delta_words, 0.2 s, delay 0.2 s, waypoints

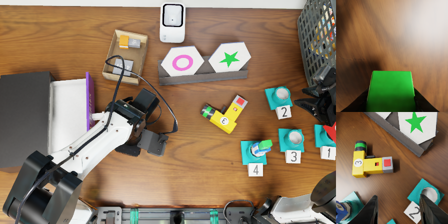R 367 682 279, -59 67 45, 62 1 79, 37. L -91 839 191, -4 100 -1, -25 -2 -97, 33. Camera 900, 2 94 33, 100 -2 0

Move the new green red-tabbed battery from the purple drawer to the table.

R right 0 tipaway 1 open 1 L right 8 down 20 near 4 ccw 1 tipright 1 close 33
